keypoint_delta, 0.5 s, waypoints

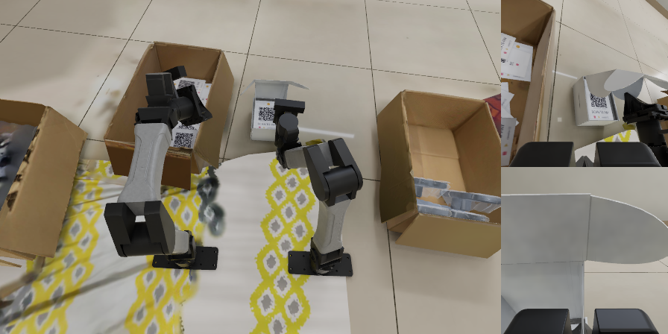R 141 735 662, 11 -5 99, 99 2 -11, 1. L -110 635 522, 46 53 71, 84 -51 -16, 0. Camera 878, 2 88 48, 100 -2 0

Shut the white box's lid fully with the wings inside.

R494506500505502499496502500 L500499500500501500500501500
